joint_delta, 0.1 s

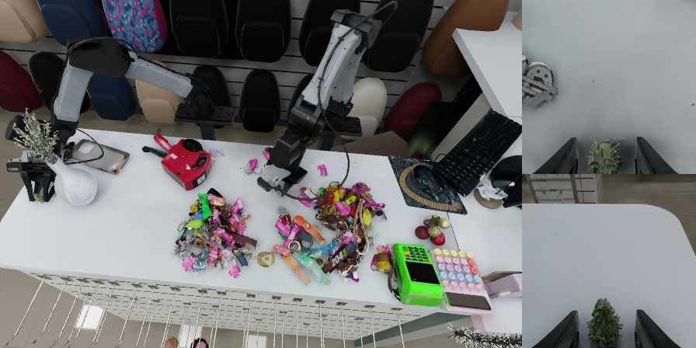R joints -59 140 86 13 -57 -35, 397 -623 16, 93 8 -35, 7 -100 -2, 36. L joints -30 99 54 -26 2 5, 307 48 19, 28 -19 -94, -58 -82 0, 37. Camera 766 3 748, -57 -1 -82, -8 100 4

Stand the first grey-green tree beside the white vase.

R493477495476496492501 L501467513464500501501
